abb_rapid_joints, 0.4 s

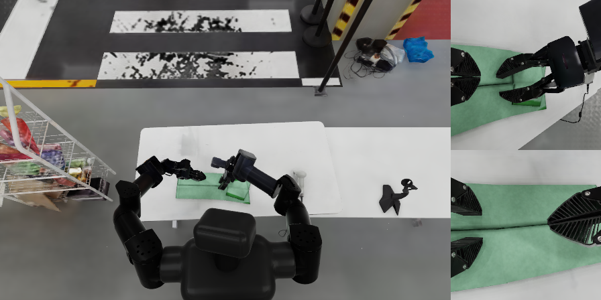R joints -49 -10 71 -62 -10 47 56, 402 25 30, -22 41 -89, 94 -14 -30, 29. L joints -60 37 -101 -49 42 -27 -55, 432 123 84, -11 -76 -64, -99 15 0, 0. Camera 7 -4 1405, 41 0 -91, -4 -100 -1
T_ROB_R: MoveAbsJ [-49.0,-10.4,70.6,-61.8,-10.1,47.0,56.0], vmax, fine, tool0;
T_ROB_R: g_MoveTo 29.2;
T_ROB_L: MoveAbsJ [-59.5,37.4,-100.9,-49.3,42.4,-26.7,-54.8], vmax, fine, tool0;
T_ROB_L: g_MoveTo 0.0;

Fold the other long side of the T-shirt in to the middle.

T_ROB_R: MoveAbsJ [-50.4,-14.3,69.5,-68.0,-10.7,49.7,56.9], vmax, fine, tool0;
T_ROB_R: g_MoveTo 29.6;
T_ROB_L: MoveAbsJ [-62.8,45.1,-102.2,-67.7,45.4,-10.1,-45.0], vmax, fine, tool0;
T_ROB_L: g_MoveTo 36.0;
